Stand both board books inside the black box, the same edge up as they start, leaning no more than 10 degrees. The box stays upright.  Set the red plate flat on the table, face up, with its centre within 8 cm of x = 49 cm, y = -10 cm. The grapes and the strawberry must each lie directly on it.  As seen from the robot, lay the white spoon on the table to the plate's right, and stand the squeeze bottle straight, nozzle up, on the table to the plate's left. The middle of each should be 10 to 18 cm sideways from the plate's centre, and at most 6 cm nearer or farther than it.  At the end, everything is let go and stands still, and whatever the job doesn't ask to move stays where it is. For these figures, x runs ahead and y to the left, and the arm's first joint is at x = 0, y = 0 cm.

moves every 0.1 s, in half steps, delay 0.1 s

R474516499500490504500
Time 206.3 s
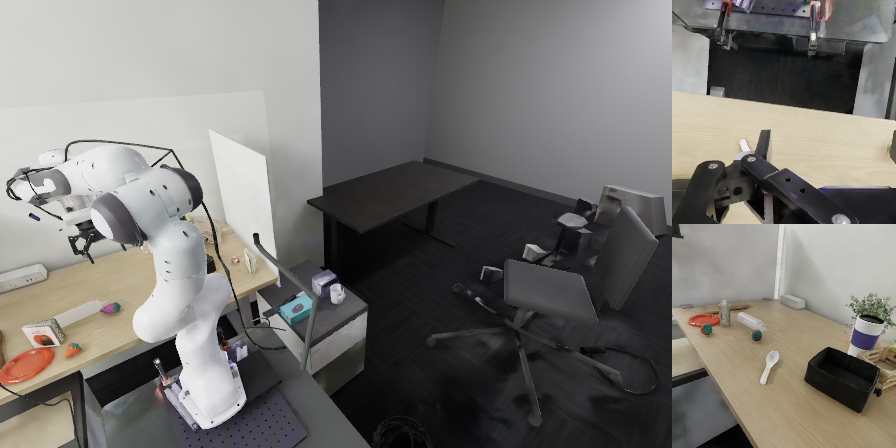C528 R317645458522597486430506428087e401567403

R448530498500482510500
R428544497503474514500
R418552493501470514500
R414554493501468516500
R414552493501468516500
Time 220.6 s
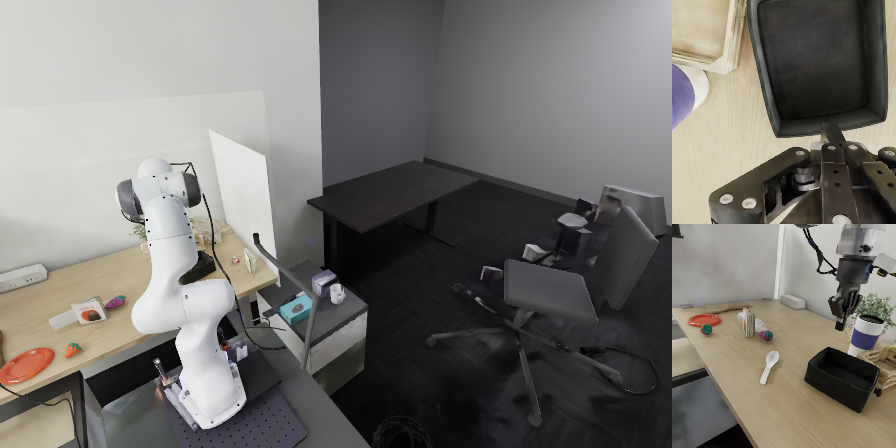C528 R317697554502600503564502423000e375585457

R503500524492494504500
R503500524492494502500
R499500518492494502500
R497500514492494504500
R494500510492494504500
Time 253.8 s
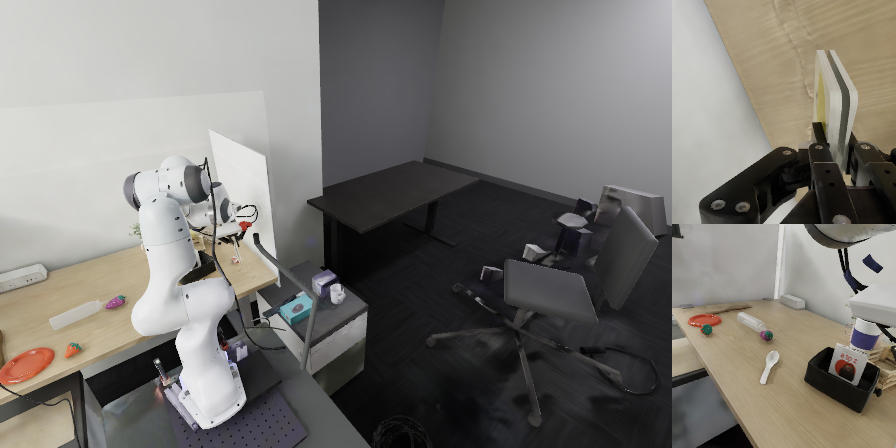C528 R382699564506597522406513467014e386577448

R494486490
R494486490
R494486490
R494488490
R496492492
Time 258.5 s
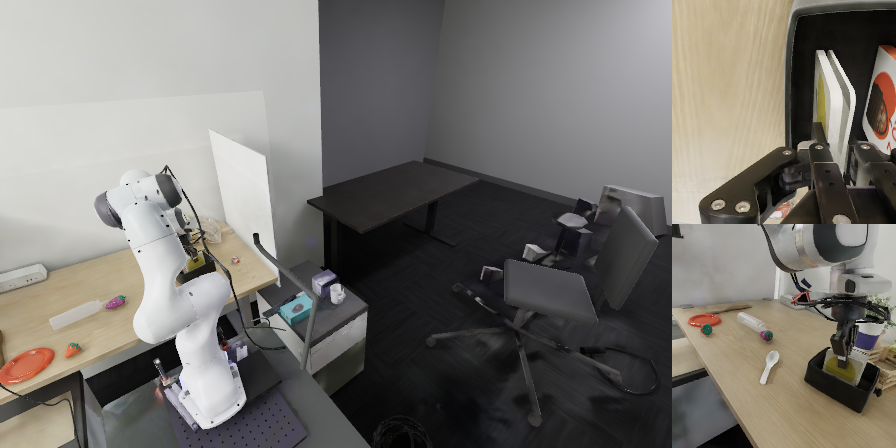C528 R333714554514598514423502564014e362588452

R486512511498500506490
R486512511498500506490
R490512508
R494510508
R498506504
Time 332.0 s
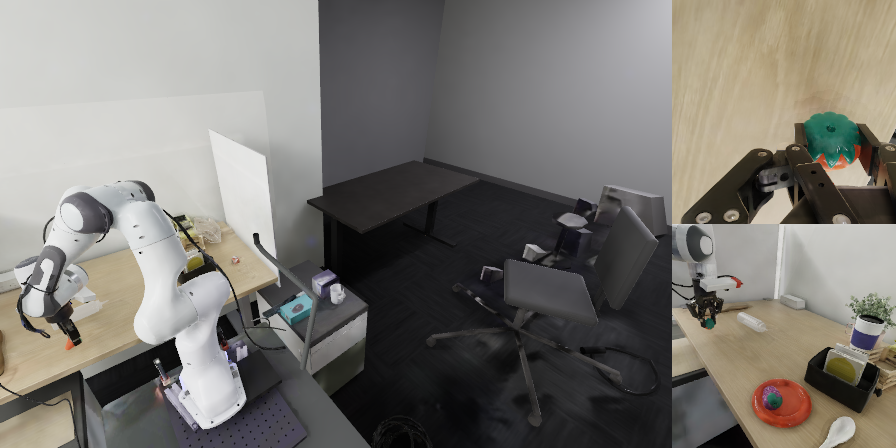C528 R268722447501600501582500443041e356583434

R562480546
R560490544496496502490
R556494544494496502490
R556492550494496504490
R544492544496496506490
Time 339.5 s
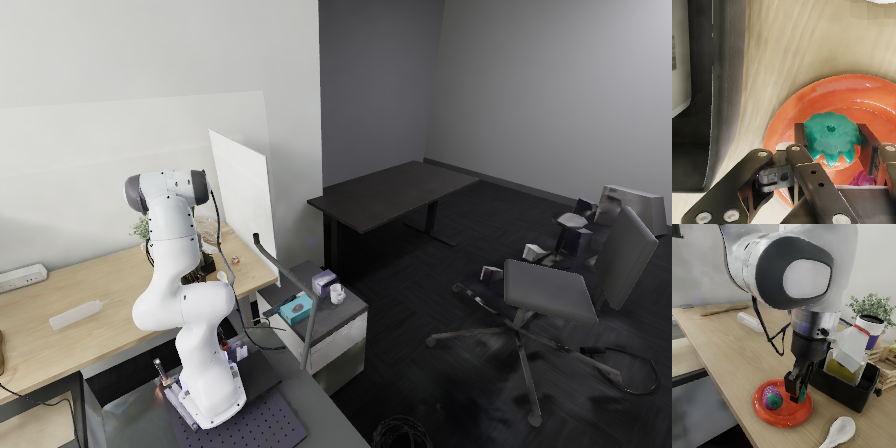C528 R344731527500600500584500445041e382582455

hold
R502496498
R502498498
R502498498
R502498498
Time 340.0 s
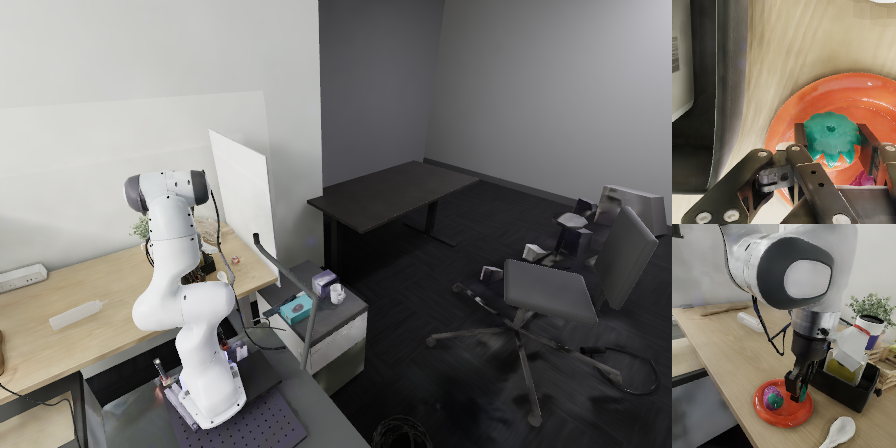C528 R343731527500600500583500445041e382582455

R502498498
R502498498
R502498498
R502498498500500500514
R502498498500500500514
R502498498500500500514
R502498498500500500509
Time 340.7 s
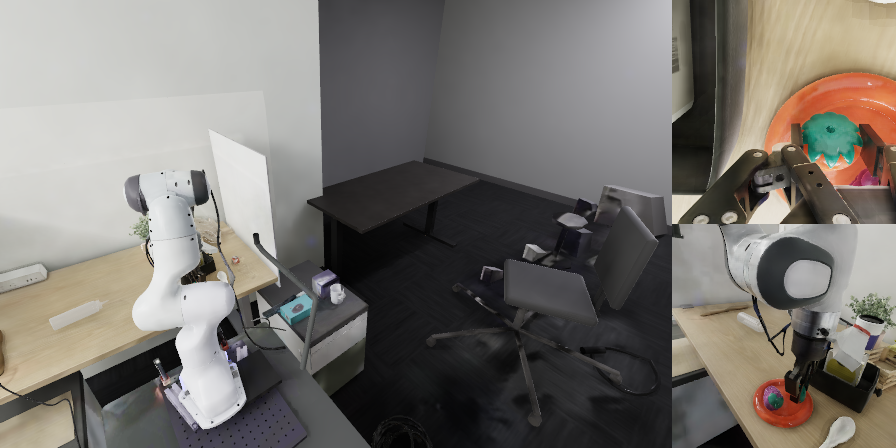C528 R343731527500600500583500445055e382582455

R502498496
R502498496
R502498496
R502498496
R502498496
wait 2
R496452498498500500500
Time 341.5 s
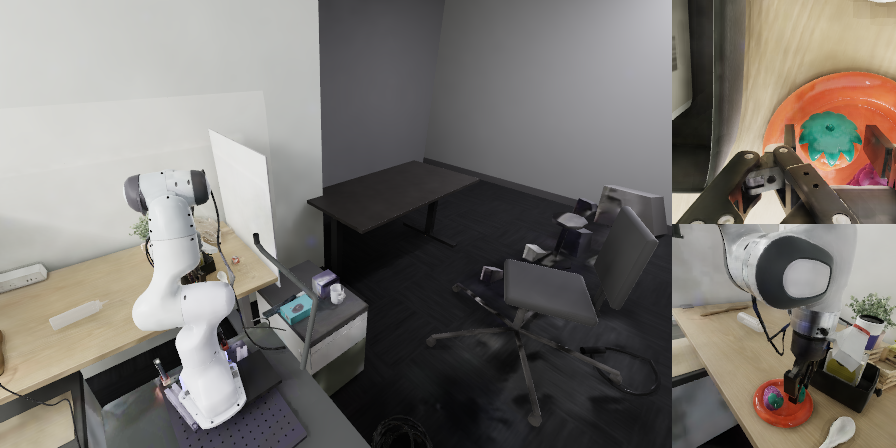C528 R344730526500600500583500445055e383580453

R492406498
R455388482492504504500
R419384465486506509500
R398414456484506511500
R392446456484506511500
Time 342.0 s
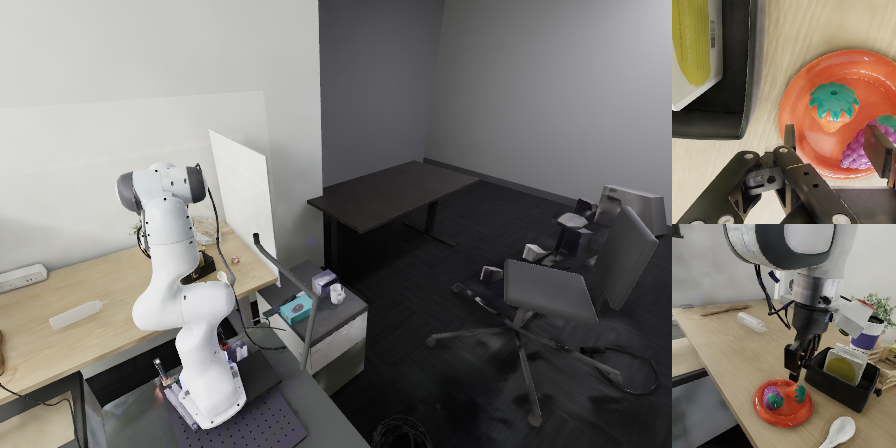C528 R336714524498600499582501443055e383576446

R396470458484506509500
R423488471484504507500
R421492473484504507500
R413494475484506509500
R399494472484506511500
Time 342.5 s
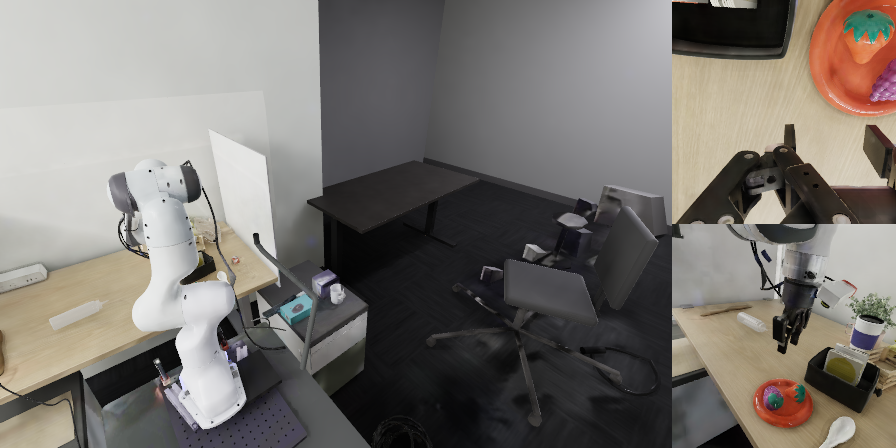C528 R321709517494600494581502441055e381575443

R413498475484506509500
R411500475484506509500
R405500474482506509500
R395498470482506509500
R411500475484504509500
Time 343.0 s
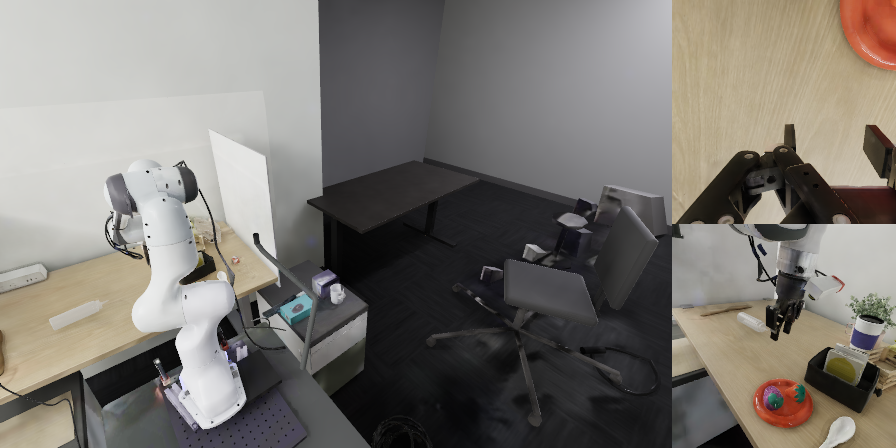C528 R307707511490599490579502439055e378576444

R407500475484504509500
R405500474482504509500
R395498470482506509500
R409500475484504509500
R407500473482504509500
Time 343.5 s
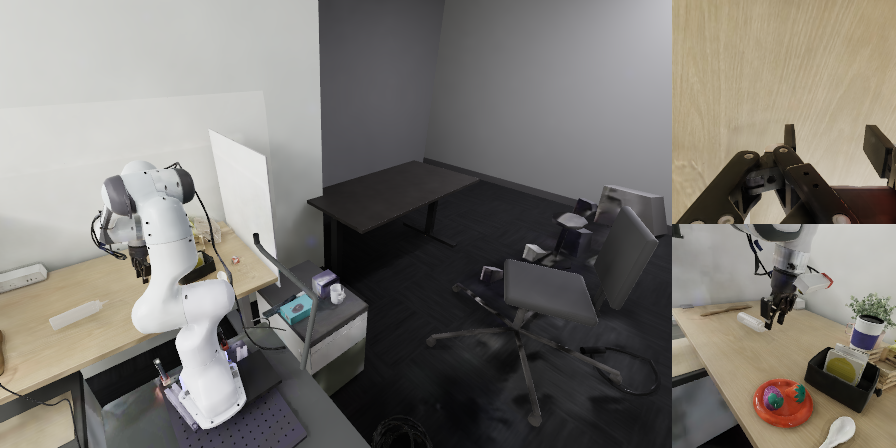C528 R294706507486598487578503437055e375578446

R403500472482506509500
R393498468480506509500
R409500473482504509500
R407500471482504509500
R403498472482504509500
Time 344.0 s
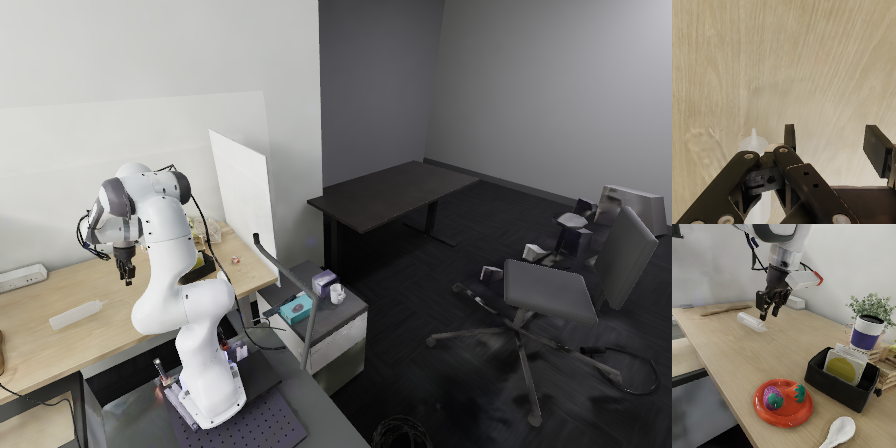C528 R279705502482597482576503435055e371581448

R393496466482506509500
R409498471482504509500
R407500469482504509500
R403500470482504509500
R397498470480504509500
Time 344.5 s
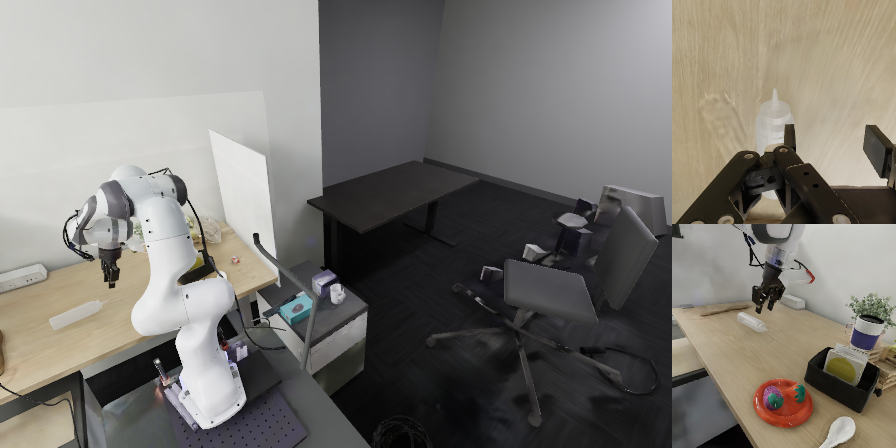C528 R267704497478595479574503433055e367584450

R409498473482504507500
R417500475482504507500
R425500479484504507500
R431500479484502507500
R437502480484502507500
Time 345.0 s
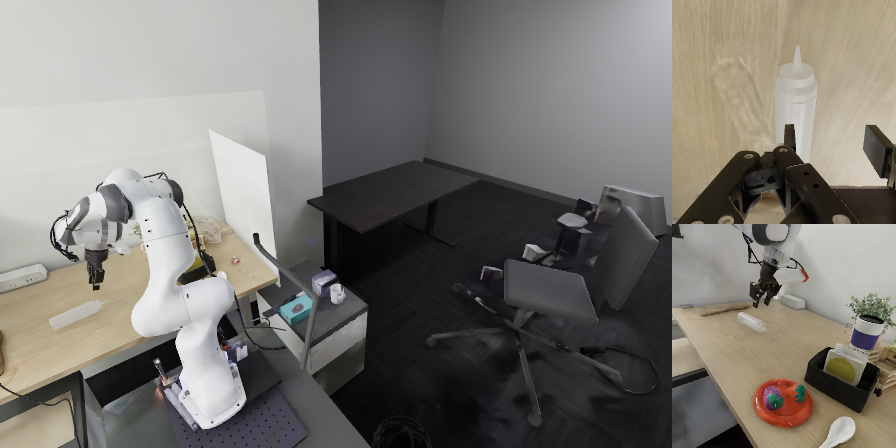C528 R254703493474594476573503432055e362588453

R445502482484502505500
R451502486486502505500
R456502488486502505500
R457502486486502505500
R459502486488500504500
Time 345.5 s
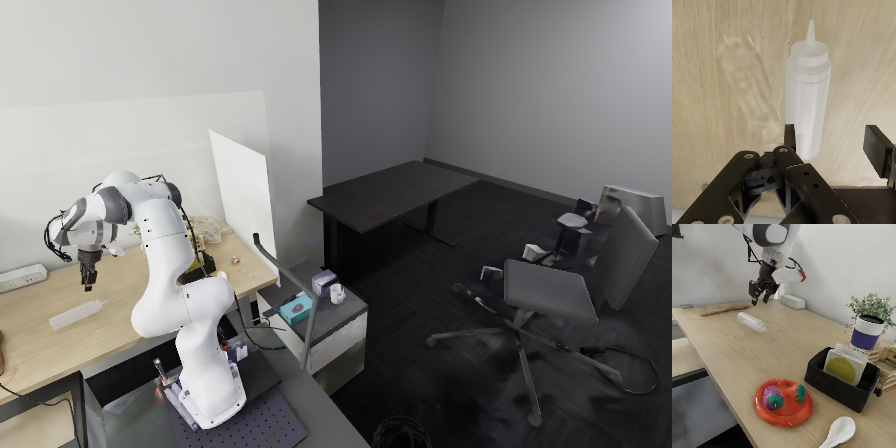C528 R249703491472593474572502431055e360590454

R459502486488500504500
R465502487488500502500
R470502489488500502500
R476502491488500502500
R478502493488500502500
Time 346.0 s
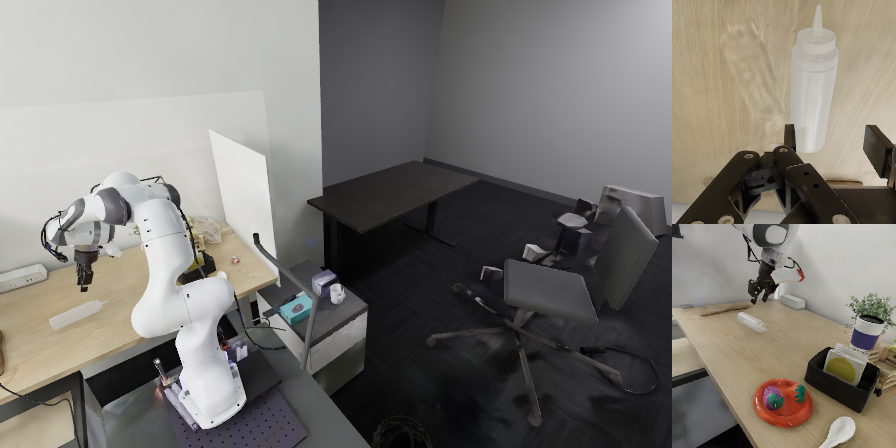C528 R247703491472592474572502431055e359592454

R480502493490500502500
R480502493490500502500
R482504495492500502500
R486504497494500502500
R492502498
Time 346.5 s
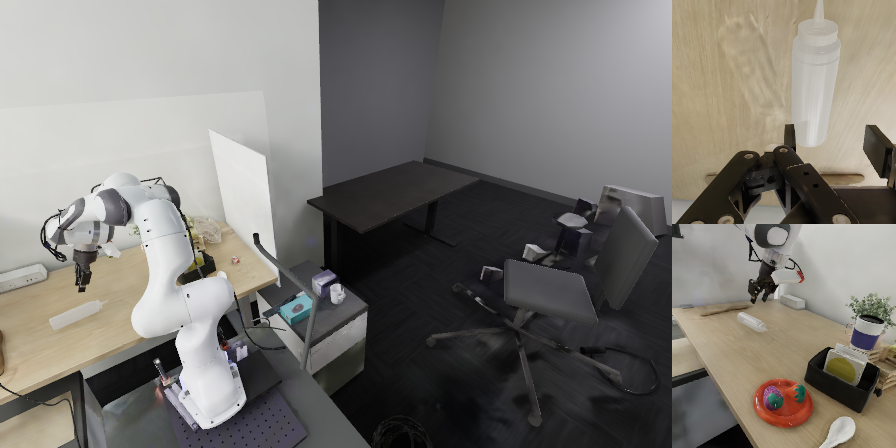C528 R245703490471591470571500430055e358593455

hold
hold
R502498500
R504498498
R504498498
R504498500
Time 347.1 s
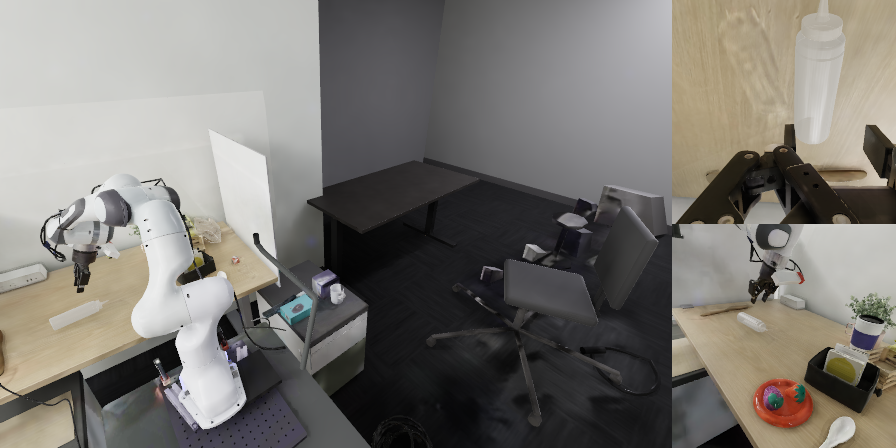C528 R244703490471590469572500430055e358594456

R504498500
R504498500
R504500500
R504500500
R491522484500500498513
R477544471500500498513
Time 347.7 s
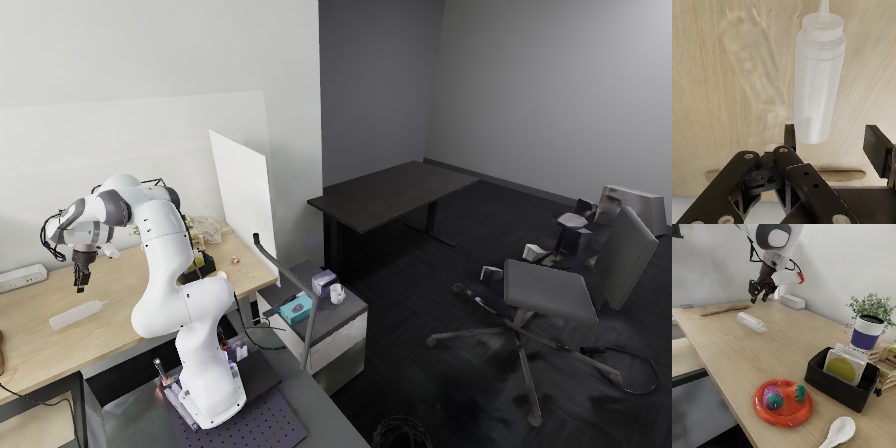C528 R244703489471590469572500431057e357595456

R467562461500500500511
R458580460
R455588468
R457588476504506500500
R466566489504506500500
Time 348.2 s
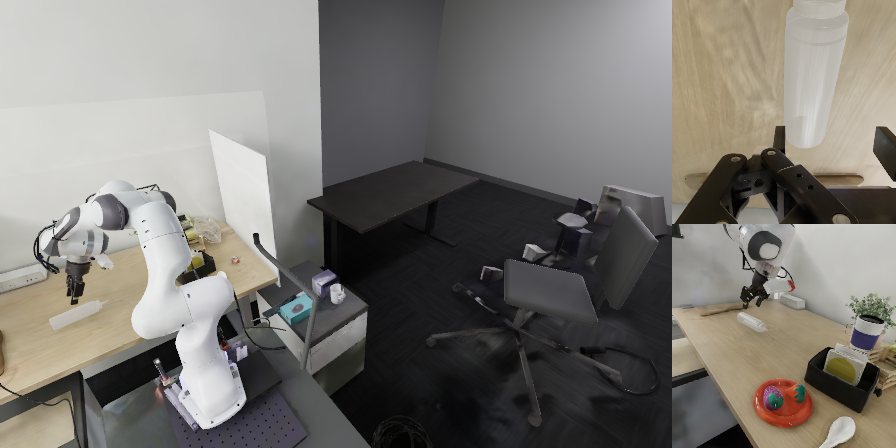C528 R239716479472590467574498433068e352599457

R474558503504508500500
R481550515506508500500
R485548519506508500500
R487546519506506500500
R487544515506504500500
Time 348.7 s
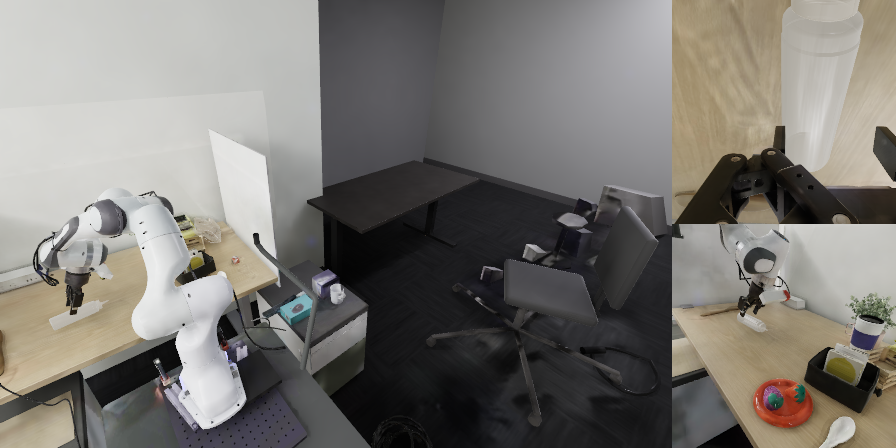C528 R238723478471590467573498432068e349603458

R485540515506504500500
R485536515506504500500
R485534517506502500500
R487534517506502500500
R487532517506502500500
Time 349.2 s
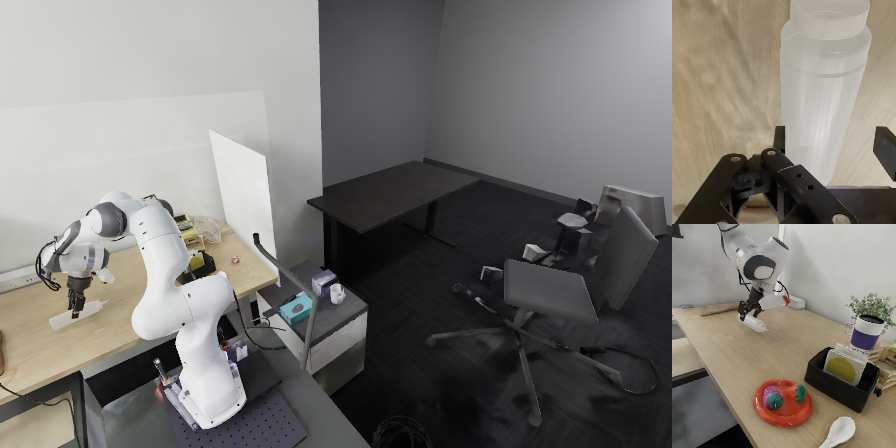C528 R237727478471590466572497431068e348606459

R487526515508502500500
R487520515508502500500
R487516515508502500500
R489514514508502500500
R489514514508502500500
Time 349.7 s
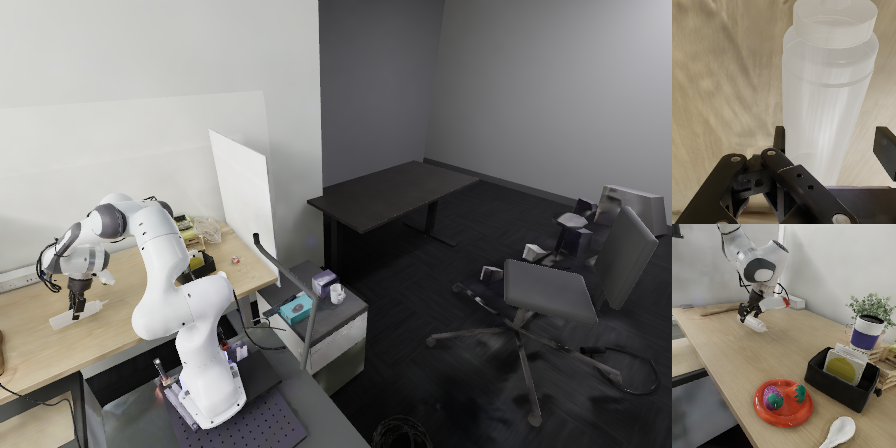C528 R237729479471590468573498431068e347607460

R490514510
R492510506
R496506504
hold
hold
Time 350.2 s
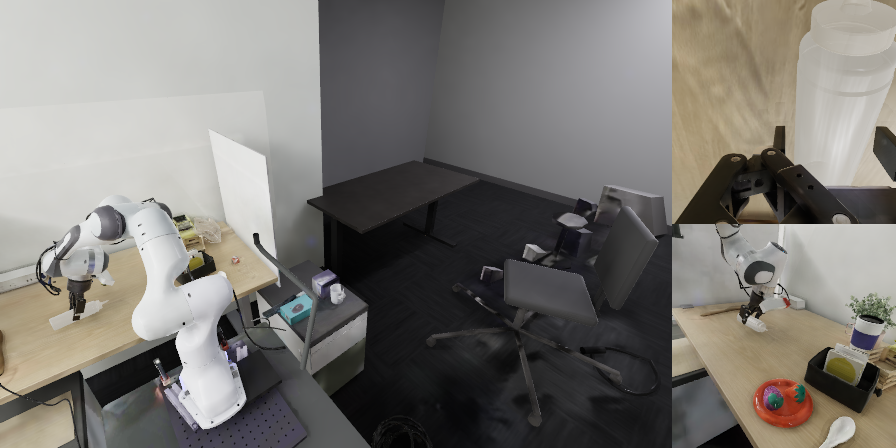C528 R236731480471591470572500431068e346609460

hold
hold
hold
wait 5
R502498498498500500460
R502498498498500500460
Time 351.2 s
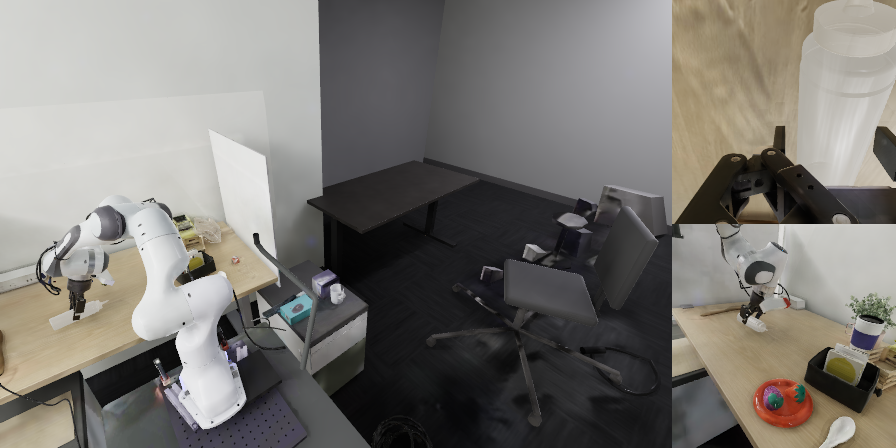C528 R235731480471591470572500430065e346609460

R502498498498500500460
R502498498498500500460
R502498498498500500460
R502498498498500500460
R502498498498500500460
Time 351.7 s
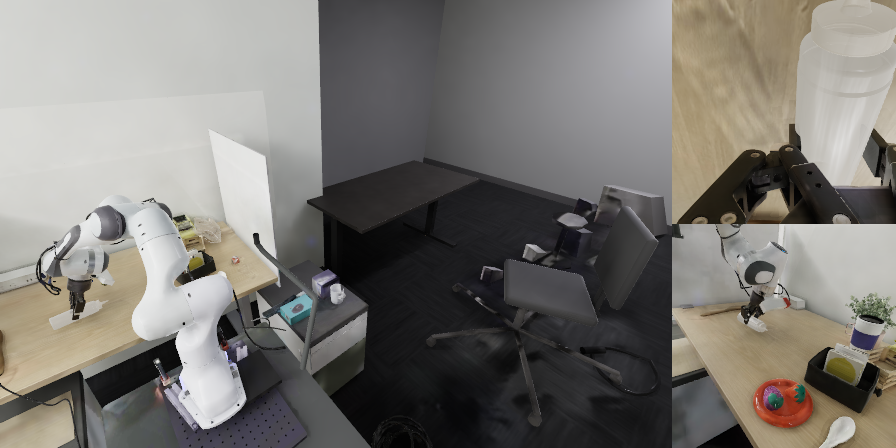C528 R235731481471591470572500430048e346609460

hold
hold
R502498496
R502500494
R508460496504500496490
R516422499510500492490
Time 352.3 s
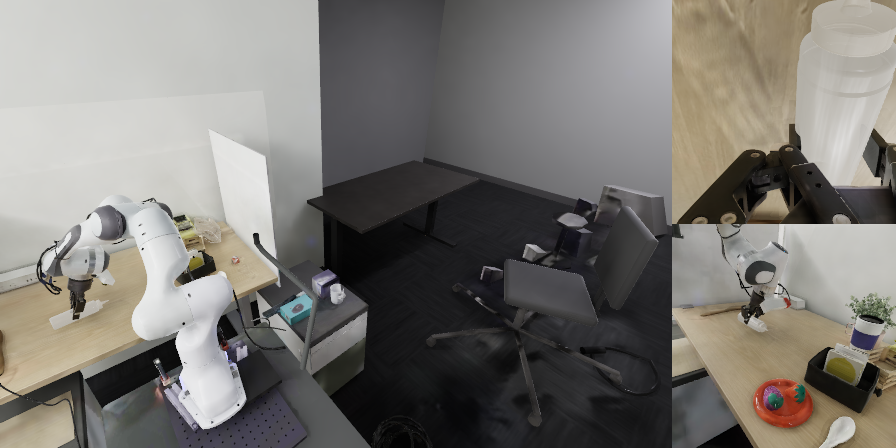C528 R236730481471591470572499430048e347607459

R544414506521500481490
R575420513533498471490
R572448509529500473490
R584466511533500471490
R593476517535500467490
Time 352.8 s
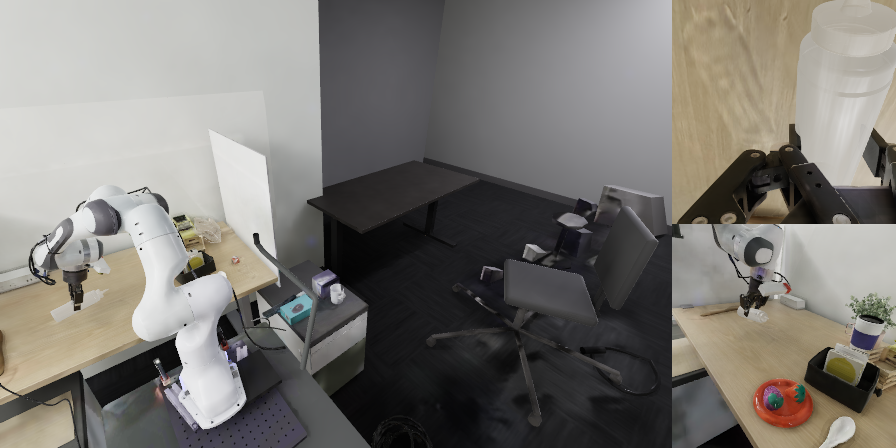C528 R245718482485597483572499431048e349597451

R579484515529500473490
R581478515531500473490
R589476519535500471490
R575478515529500475490
R573476513529502475490
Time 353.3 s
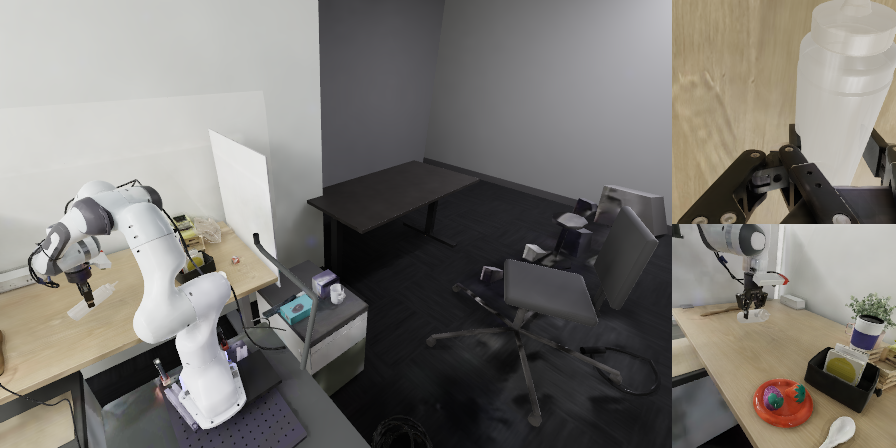C528 R258717485501600499572498431048e350591444

R571476513529500477490
R569476515529500477490
R550480510523500483490
R542480508520500487490
R538482509518500487490
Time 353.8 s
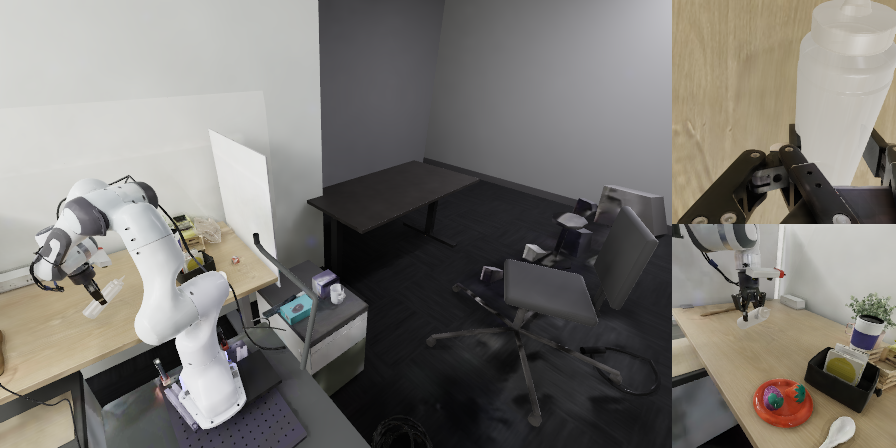C528 R269715487515598513572498430048e352587438

R536484509518500489490
R530484509516498489490
R526484507516498491490
R524484505514498491490
R522484505514500493490
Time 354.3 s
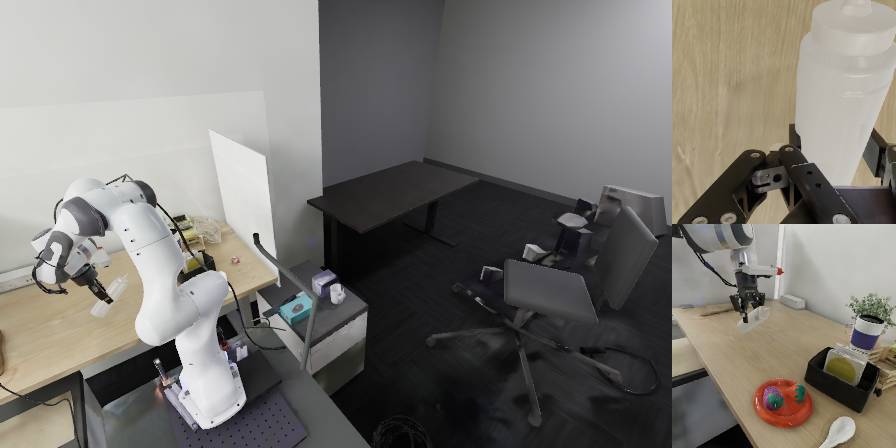C528 R274715488521596519572498430048e352586436

R522484505514500493490
R518484505512498494490
R512484504510498496490
R506486502506498498490
R502486502506498500490
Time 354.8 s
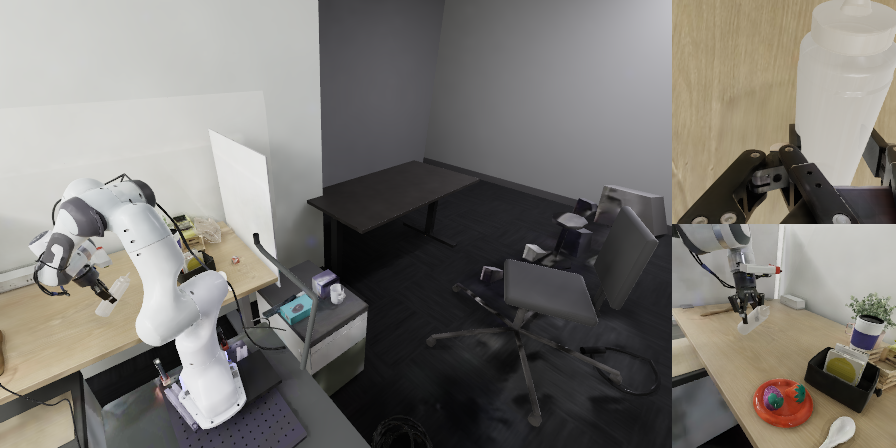C528 R276714488524594522571498430048e352585435

R502486502
R500488502
R500488502
R500492500
hold
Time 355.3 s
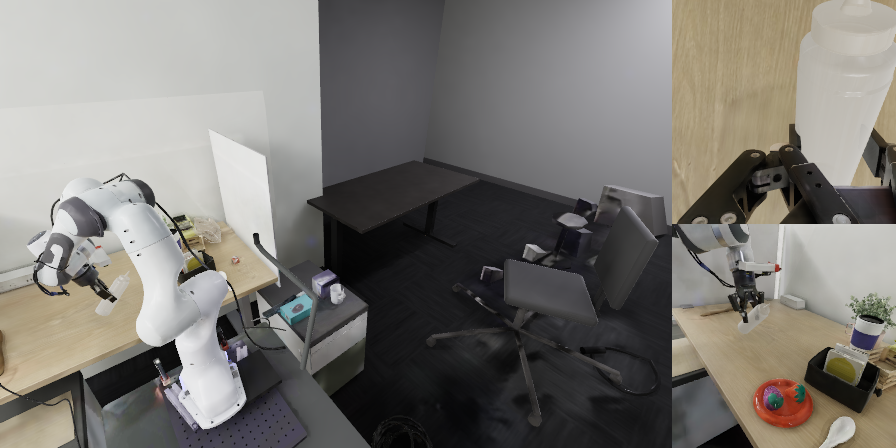C528 R277712488524594524572499431048e353585434

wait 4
R496502500
R496502500
R496502500
R496502500
R496502500
R526498507512500490490
R557494514523500479490
R558494510521500479490
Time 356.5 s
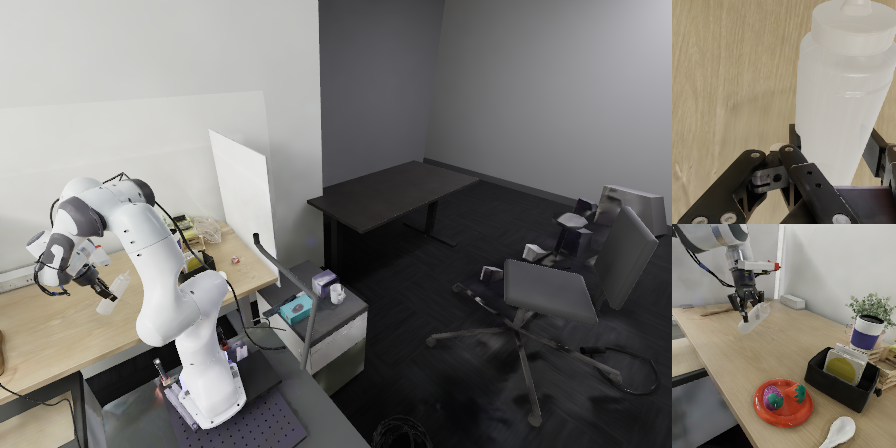C528 R279712490527592529572500431048e353584433

R572488507525502475490
R584480509529502471490
R570480509523502475490
R576480509525502473490
R585480513529502471490
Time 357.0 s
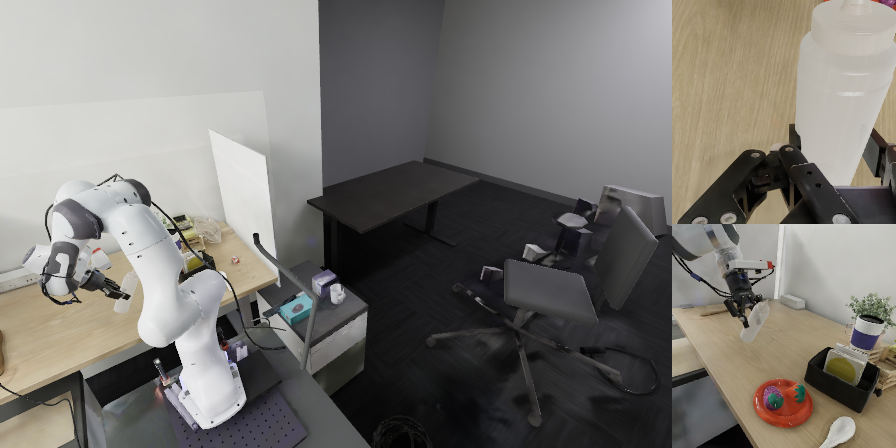C528 R293711493543579545572500431048e352584430

R570482509523500475490
R576484509527500473490
R584484511529500471490
R570486509525502475490
R572492509525502475490
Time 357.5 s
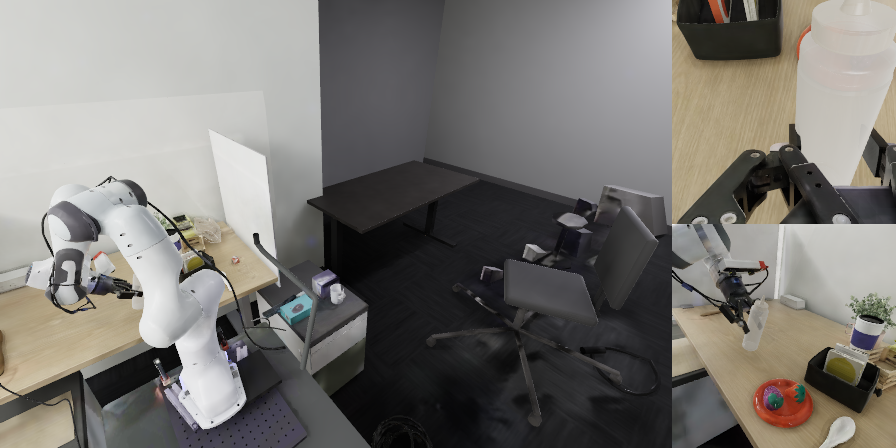C528 R306709495554563556572500431048e351584428

R570496511527502473490
R566500511525500475490
R548518508519500479490
R530530505513500485490
R518534503510502490490
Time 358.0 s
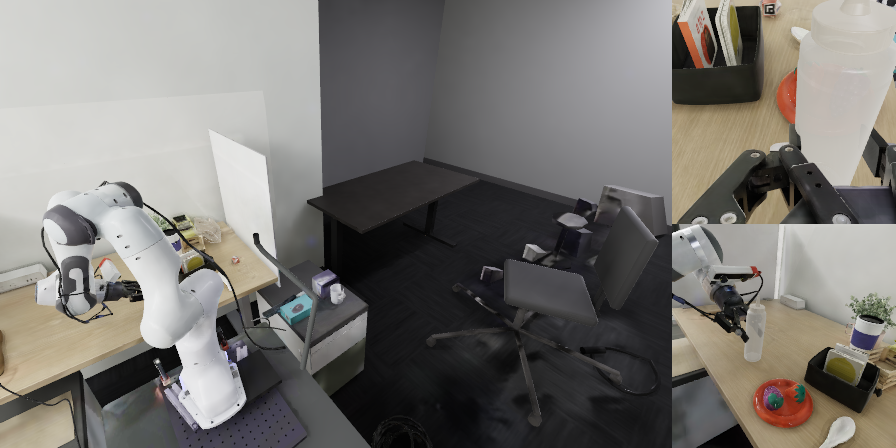C528 R316710496560548563572500431048e348586427

R512530504506502492490
R508526504506502492490
R502520506506502494490
R500518506506502494490
R498518506504502494490
